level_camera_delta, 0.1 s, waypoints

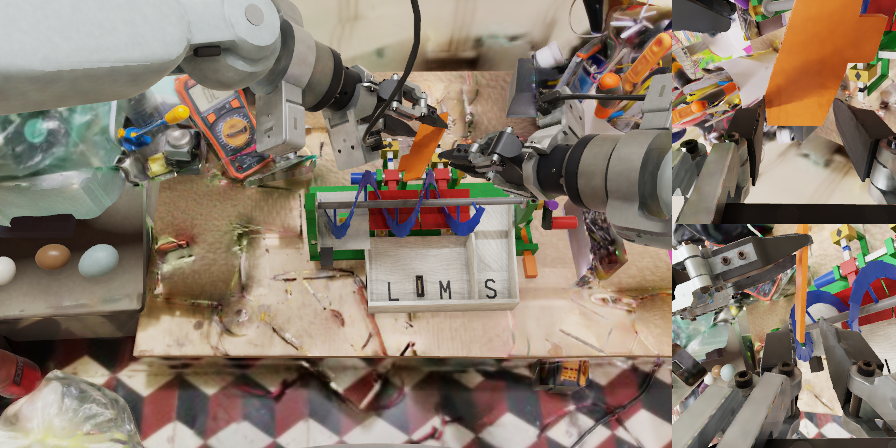R 129 574 365, -55 67 50, 69 70 -18, 17. L 109 599 426, 72 68 15, -69 69 22, 42. Camera 844, -1 90 44, 100 1 0

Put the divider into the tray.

R498500500500500501501 L502498500500500500458
